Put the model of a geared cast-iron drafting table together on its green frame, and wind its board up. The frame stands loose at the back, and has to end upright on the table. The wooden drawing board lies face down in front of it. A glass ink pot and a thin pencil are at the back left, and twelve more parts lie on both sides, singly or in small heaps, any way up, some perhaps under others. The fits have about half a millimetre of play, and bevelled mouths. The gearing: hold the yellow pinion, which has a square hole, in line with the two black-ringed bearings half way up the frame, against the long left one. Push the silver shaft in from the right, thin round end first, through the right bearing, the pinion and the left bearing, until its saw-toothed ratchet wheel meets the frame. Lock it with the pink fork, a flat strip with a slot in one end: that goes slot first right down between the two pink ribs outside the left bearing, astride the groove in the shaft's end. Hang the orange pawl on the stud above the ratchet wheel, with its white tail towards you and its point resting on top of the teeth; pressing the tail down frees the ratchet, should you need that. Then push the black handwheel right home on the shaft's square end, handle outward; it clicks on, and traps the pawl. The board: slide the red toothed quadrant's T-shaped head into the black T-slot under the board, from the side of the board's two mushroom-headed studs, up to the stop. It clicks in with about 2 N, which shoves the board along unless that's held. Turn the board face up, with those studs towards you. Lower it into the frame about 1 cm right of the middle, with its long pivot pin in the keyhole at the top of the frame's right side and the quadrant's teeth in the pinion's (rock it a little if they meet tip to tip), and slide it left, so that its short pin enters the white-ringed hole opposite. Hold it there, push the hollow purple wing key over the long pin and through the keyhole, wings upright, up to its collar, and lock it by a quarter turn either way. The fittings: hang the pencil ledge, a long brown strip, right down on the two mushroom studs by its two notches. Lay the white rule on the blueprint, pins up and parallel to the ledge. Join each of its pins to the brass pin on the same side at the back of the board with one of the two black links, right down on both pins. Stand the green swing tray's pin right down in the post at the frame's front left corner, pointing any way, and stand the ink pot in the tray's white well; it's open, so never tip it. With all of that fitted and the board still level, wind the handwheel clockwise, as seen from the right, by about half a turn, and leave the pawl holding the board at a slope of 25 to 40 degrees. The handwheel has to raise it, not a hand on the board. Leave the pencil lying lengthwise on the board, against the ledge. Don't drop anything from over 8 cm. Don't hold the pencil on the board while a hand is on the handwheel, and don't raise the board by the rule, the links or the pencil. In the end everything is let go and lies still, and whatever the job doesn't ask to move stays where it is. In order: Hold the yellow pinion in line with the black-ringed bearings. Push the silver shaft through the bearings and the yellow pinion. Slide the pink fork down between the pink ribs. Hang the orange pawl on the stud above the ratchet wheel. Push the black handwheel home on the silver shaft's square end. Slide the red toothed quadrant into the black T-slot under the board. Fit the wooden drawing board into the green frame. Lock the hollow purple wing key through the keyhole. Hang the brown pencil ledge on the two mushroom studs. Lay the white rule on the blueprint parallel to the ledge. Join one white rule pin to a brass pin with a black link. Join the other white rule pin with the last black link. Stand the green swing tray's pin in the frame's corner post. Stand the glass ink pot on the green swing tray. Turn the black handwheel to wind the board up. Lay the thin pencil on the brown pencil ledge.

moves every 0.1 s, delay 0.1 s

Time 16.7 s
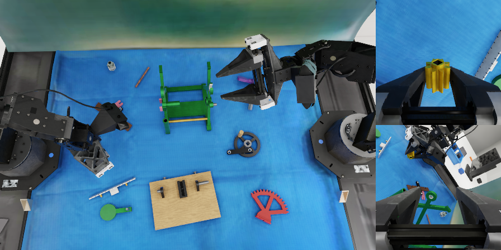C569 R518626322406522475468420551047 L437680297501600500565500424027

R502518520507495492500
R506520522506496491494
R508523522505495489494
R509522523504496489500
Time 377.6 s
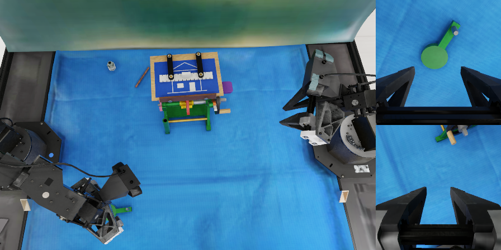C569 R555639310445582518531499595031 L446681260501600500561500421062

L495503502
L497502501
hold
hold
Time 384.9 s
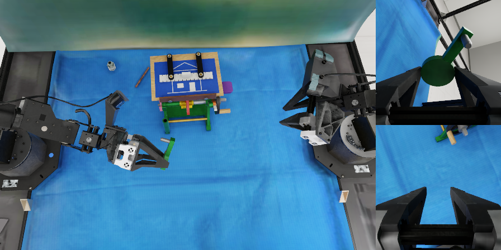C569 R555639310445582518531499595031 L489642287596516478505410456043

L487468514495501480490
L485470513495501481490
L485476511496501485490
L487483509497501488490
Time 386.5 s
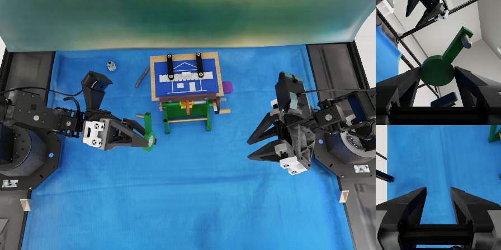C569 R530633286425565484505530595031 L482628292596487476478410463043

R466477475490497516500
R468477478491497515500
R468476480491499515500
R465474482489501517500
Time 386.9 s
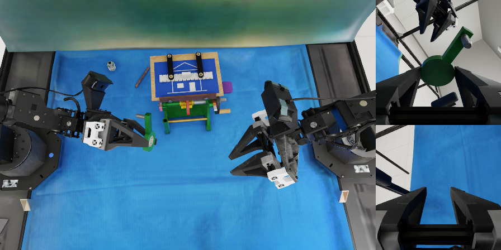C569 R520629278418551475498541591031 L482628292596487476478410462043

R470476485491501515500
R469474488491502516500
R466472490490504518500
R473476493492503515500
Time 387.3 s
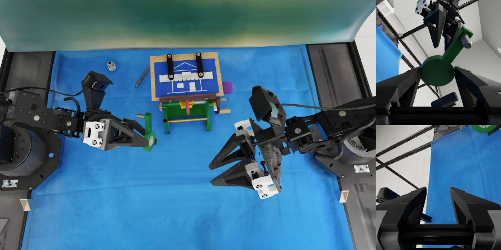C569 R508623273410534474494551586031 L482628292596487476478410462043

R473475497494504517500
R470475500494507519500
R468475504493512520500
R469476509493515520500
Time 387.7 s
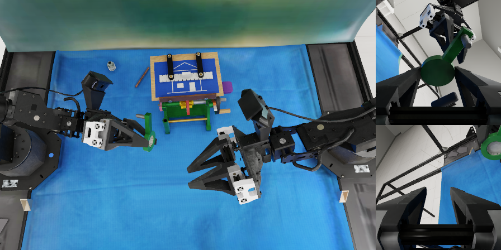C569 R500619272404518478491555583031 L482628292596487476478410462043

R474480514493517519500
R478482518495518518500
R483486521497519517500
R487488523498519516500
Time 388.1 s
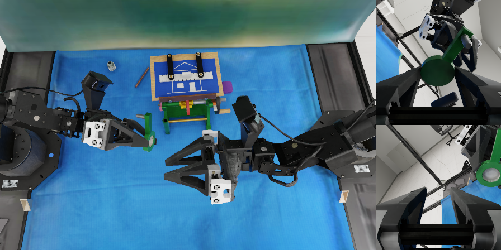C569 R489617277400497500498560580031 L482628292596487476478410462043

R492492524499520514500
R496494524501521513500
R501496524502522512500
R504497522502520510500
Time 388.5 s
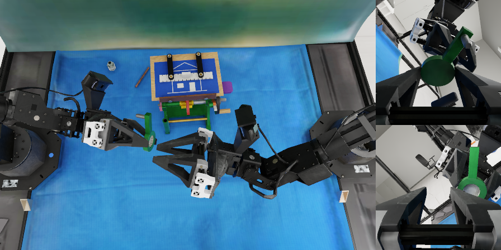C569 R485619285404483524510560579031 L482628292596487476478410462043

R505494516502514507500
R506493512502512506500
R506494511502511506500
R506494509502510505500
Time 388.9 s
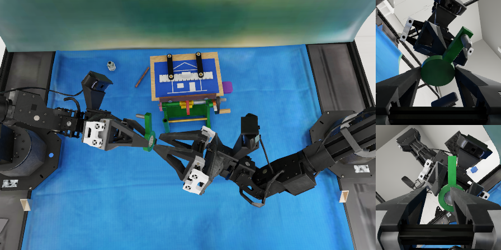C569 R486621290411478539519559578031 L482628292596487476478410462043

R506493508502508505500
R505492506502506504500
R506492505502506504500
R506493506502507503500
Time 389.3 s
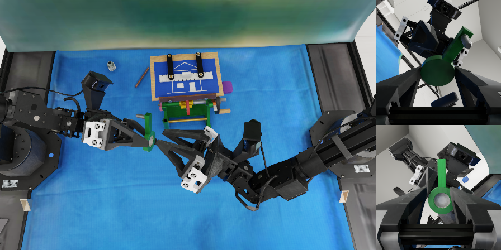C569 R488623293415474546525558578031 L482628292596487476478410462043

R507493505502507503500
R505492503501504503500
R503490501500502503500
R502489501
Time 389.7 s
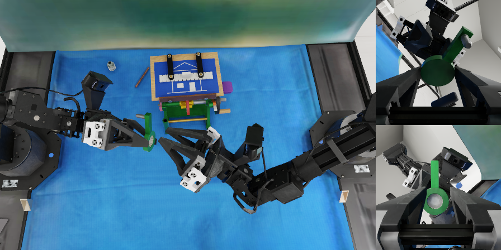C569 R489624294418473550528557577031 L482628292596487476478410462043

R502489501
R502489500
R502489500
R501490500
R501491500
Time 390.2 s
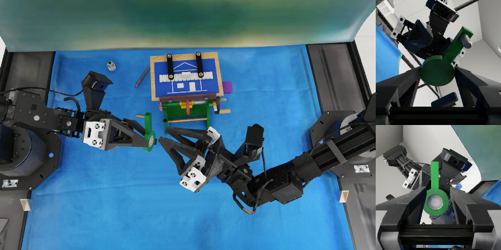C569 R489623294418472551528557577031 L482628292596487476478410462043

R502493500
R501495500
R501497500
R500500500
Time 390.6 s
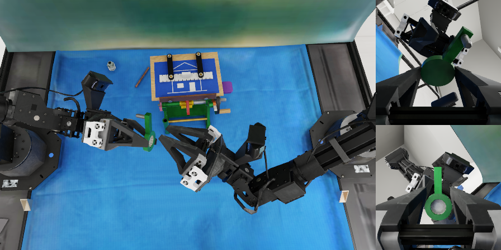C569 R489621294419471551528558577031 L482628292596487476478410462043

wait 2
R493499504501500499500
R488497508501501499500
R488498509
R488499511
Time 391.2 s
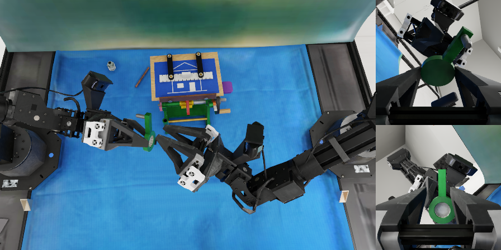C569 R487619294419471551527558577031 L482628292596487476478410462043

R488502509
R489502509
R491503508
R491503508
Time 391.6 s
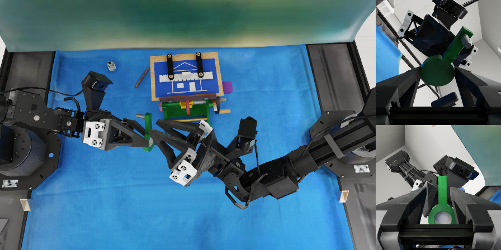C569 R484618296419471551527558577031 L482628292596487476478410462043

R491503507
R491503508
R491502509500502498500
R493503507
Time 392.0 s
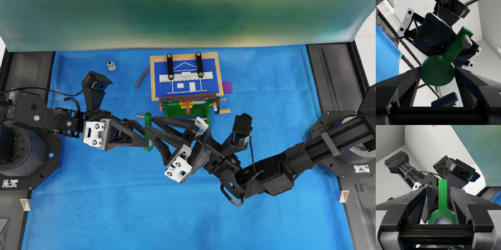C569 R481617298419471551528557577031 L482628292596487476478410462043

R496504505
R498506504
R498506504
R498506504
R498506504
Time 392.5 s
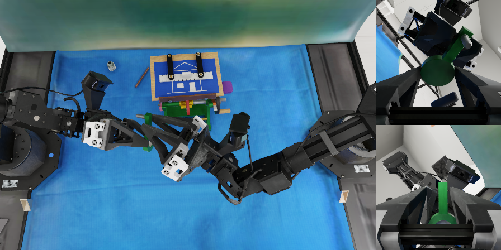C569 R481617298419471551529557577031 L482628292596487476478410462043

R498504504
R499502502
hold
hold
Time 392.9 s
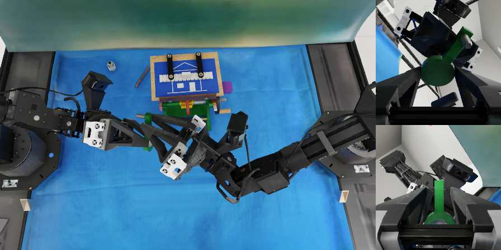C569 R480618299419472552530557577031 L482628292596487476478410462043

hold
R500500500501499500468
R500500500501499500468
R500500500500500500481
R500501499500500500489
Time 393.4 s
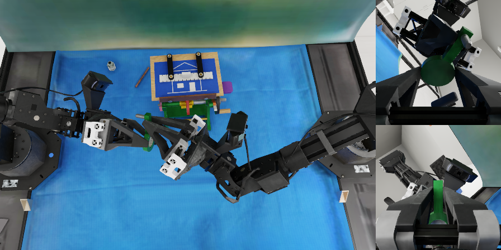C569 R480618299419472552530557577011 L482628292596487476478410462043

R500500500500500500489
R500501500500500500489
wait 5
L500500500500500500516
L500500500500500500516
L500500500500500500511
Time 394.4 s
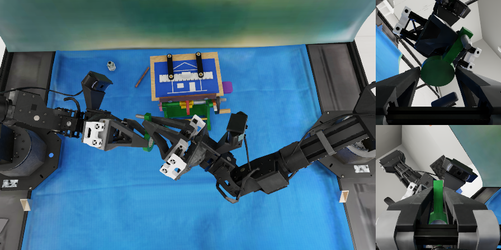C569 R480618299419472552530556577011 L482628292596487476478410462057

hold
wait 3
L493500502
L487501504
L482501506
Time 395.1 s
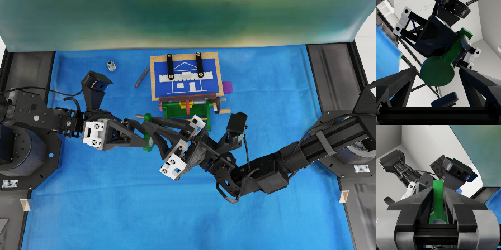C569 R480618299419472552530556577011 L481628292596487476478410462058

L482502506
L483502504
L486502502
L489501501
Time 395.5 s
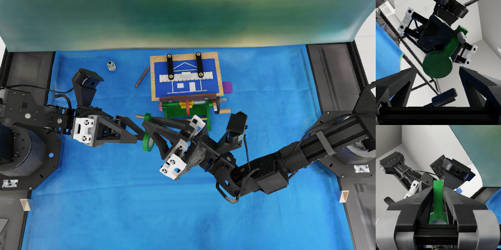C569 R480618299419472552530556577011 L476629294596487476478410462058

L490502500
L489503501
L489503501
L489503501
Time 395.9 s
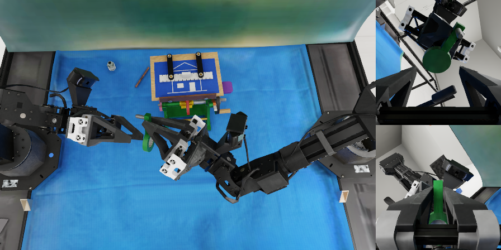C569 R480618299419472552530556577011 L474629295596487476478410462058

L492503500
L495502500
L496502500
L497502500
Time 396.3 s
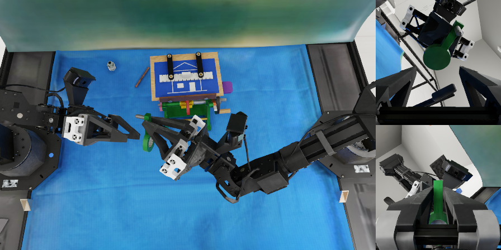C569 R480618299419472552530556577011 L472629295596487476478410462058

L498501500
hold
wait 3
L502502502503498501500
L504504505507495503500
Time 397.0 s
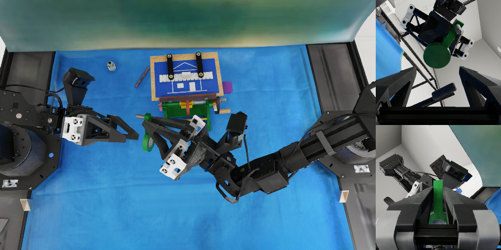C569 R480618299419472552530557577011 L472630295596487476478410462058

L506506509512492506500
L508506510516491508500
L508505511518491509500
L507503513518491509500
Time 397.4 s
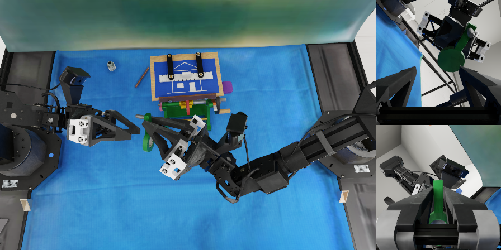C569 R480618299419472552530557577011 L473633299599501486493417445058

L504503512518491510500
L502503512517492512500
L499503510516493513500
L496502510517494514500
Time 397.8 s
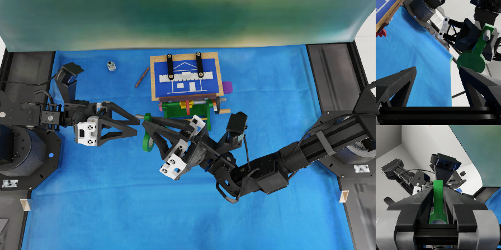C569 R480618299419472552530557577011 L472637305598518499512430430058

L492503508516496515500
L489504506515497516500
L485503504515499517500
L481503501514501518500
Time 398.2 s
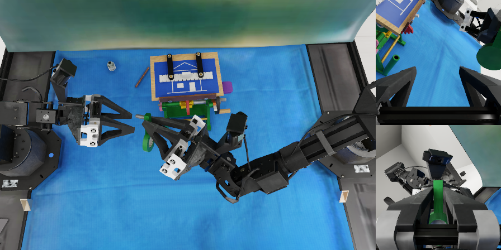C569 R480618299419472552530557577011 L467640308592538509530447421058

L477502497513504519500
L474504494509505520500
L472503491506506519500
L471502489507508519500
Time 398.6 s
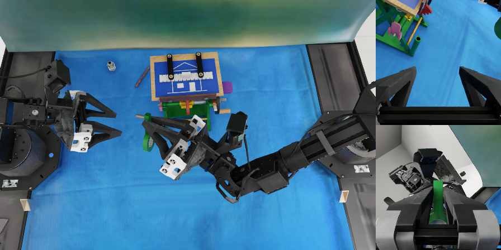C569 R480618299419472552530557577011 L457643307581558512536467413058

L473499492508508519500
L475496494510508520500
L479491500511504519500
L482487505513502518500
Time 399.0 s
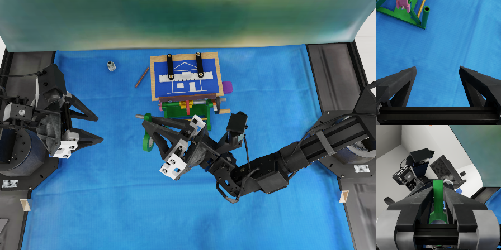C569 R480618299419472552530557577011 L447643305565575512536484408058

L488486508512500513500
L492487508510499510500
R501502505499503498490 L497491505506499505500
R501504509498506496490 L501494502503499502500
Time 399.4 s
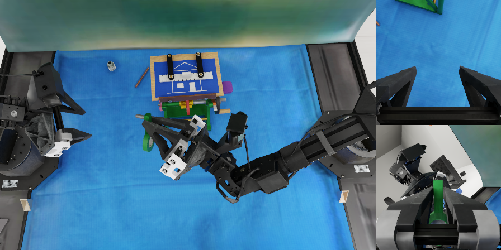C569 R480618299419472552531557577011 L442640307554581521537499407058

R502508515497511492490 L503495501
R503510519496515490490 L504495500
R504514520494516488490 L504495499
R504517518493515487490 L503496500
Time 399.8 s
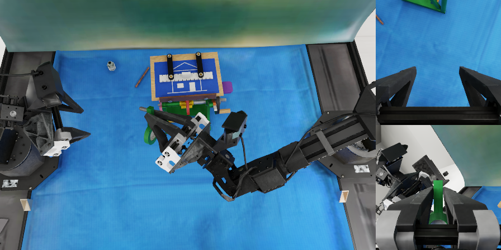C569 R481621305426483565548555569011 L442640307554581522538500407058

R504521515492514485490 L503497499
R503524513491513484490 L502498500
R504527509490511483490
R504527507490510483490
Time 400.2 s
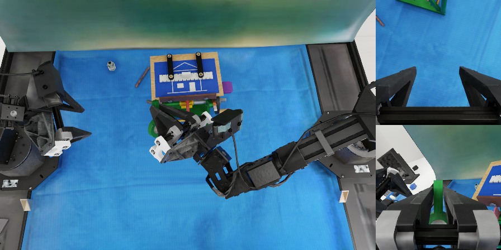C569 R483626310435500576566550556011 L443639307554581522538500407058

R504528503489509483490
R504528501488507483490
R504529497487506483490
R504528494486504483490
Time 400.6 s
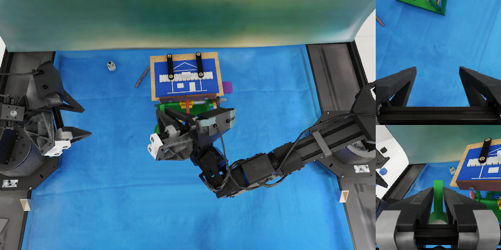C569 R485635311447525581582539542011 L443639307554581522538501407058

R503528492486503482490
R503528491486502483490
R502528491486501483490
R501527490485500483490
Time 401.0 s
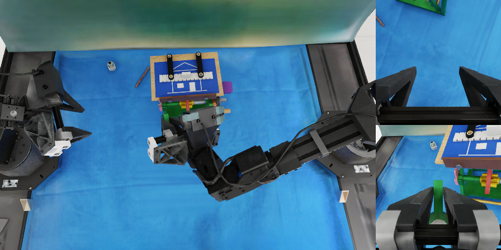C569 R487643308457548576590526535011 L443639307554581522538501407058

R499526493485499484490
R498526495484499485490
R496526503484499485490
R495526509485499484490
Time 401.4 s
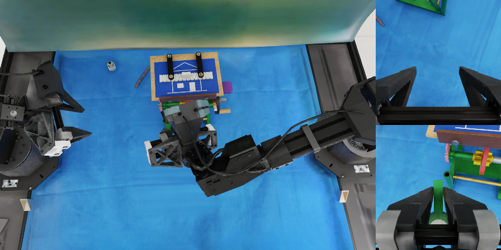C569 R488651306468568566593512533011 L443639307554581522538501407058

R494523517487499487490
R494519519490500491490
R494516517492500493490
R495512513493500495490
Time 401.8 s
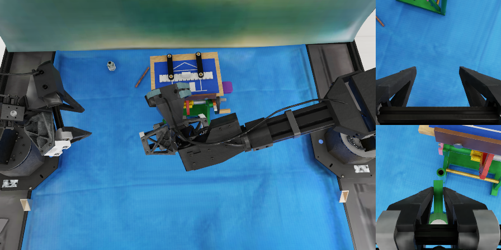C569 R486657313478580556594503533011 L443639307554581522538501407058

R496511510495500496490
R496509508496500497490
R496508506496499497490
R496507507497499498490
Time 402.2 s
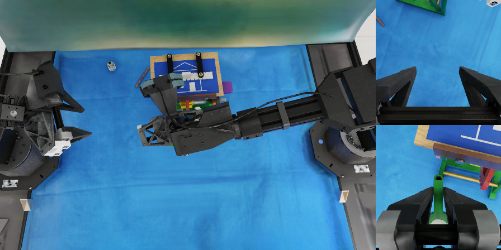C569 R486659316482583552594500534011 L443639307554581522538501407058

R496507508497500498490
R496507507497500498490
R496506505497500499490
R497505502
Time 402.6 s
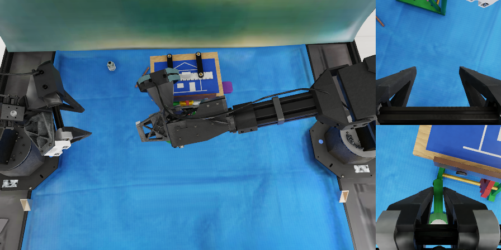C569 R485660318484585550594498534011 L443639307554581522538501407058

R497504500
R497503499
R497503499
R497503499
R498502500
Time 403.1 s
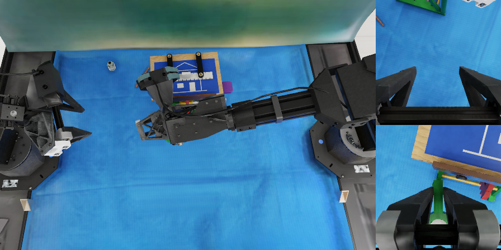C569 R485661318484586549594498534011 L443639307554581522538501407058

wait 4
R500501500
R500503500
R500502500
R501502501
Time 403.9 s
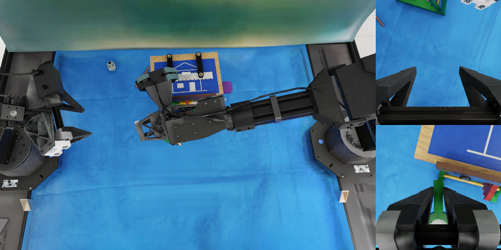C569 R484662318483586549594499534012 L443639307554581522538501407058

R502502500
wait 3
R501503501
R501505500500500498490
R502506501
R501505500
R500503500
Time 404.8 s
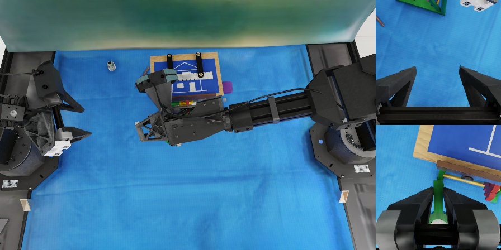C569 R484663318484586549594498534012 L443639307554581522538500407058

R500504500
R500505500
R501505500
R501504500
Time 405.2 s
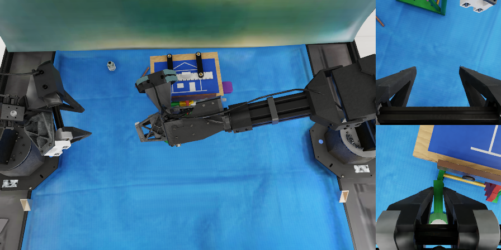C569 R484664318485586549594498534012 L443639307554581522538500407058

R500503500
R500503500
R500502500
hold
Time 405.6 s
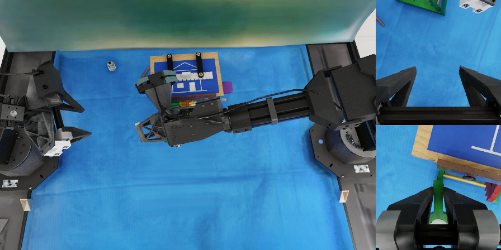C569 R484664318485586549594497534012 L443639307554581522538500407058

hold
R500504500
R501506500
R501507500
R501507500499500500490
R501506500
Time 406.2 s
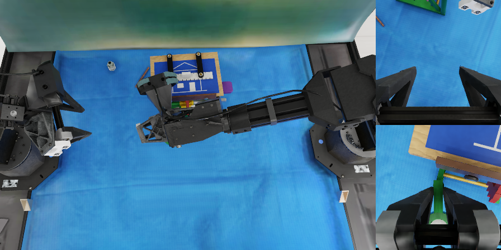C569 R485666318485586548594498534012 L443639307554581522538500407058

R501505500
R501505499
R500505500
R500504500
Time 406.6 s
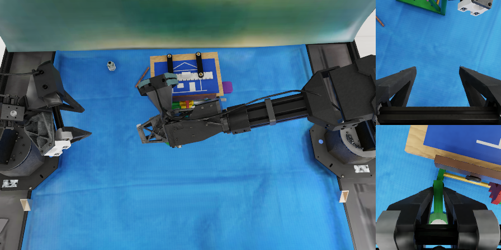C569 R485668318484586548594498534012 L443639307554581522538500407058

R501503500
R500502500
R500502500
R500502500
R500502500
R500502500
R500502500
R500502500
R501503500
R500502500
R500502500
R500502500
R500502500500500500519
R500502500500500500519
R501502500500500500515
R501499499
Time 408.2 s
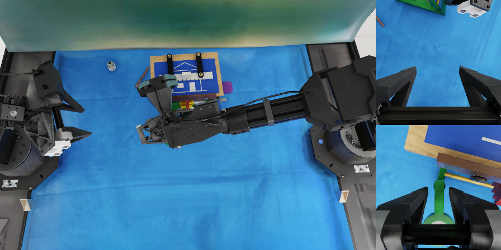C569 R484669318484586548594498534029 L443639307554581522538500407058

R501498500
R501497500
R501498500
R500497500
R500497500
R500497499
R500497500
R499496500
R499496500
R499497500
R499498500
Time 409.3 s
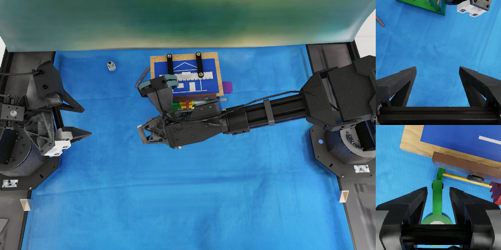C569 R485669318485586548594498534029 L443639307554581522538500407058

hold
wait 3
R501490494 L503504506502501504500
R502480489 L506507513504501508500
R504467485503498502500 L508509522504501512500
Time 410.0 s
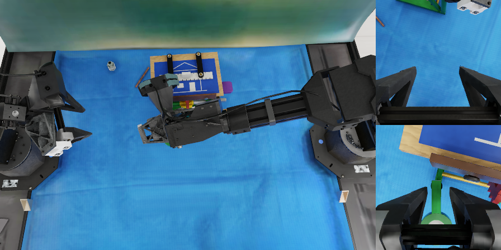C569 R486667318486586549594497533029 L443641309551583523536504407058

R505461481505496503500 L509510527504501514500
R505462482507495503500 L508510526504501513500
R508466488510494504500 L507513529502502513494
R511467493513494504500 L507514533501503514494
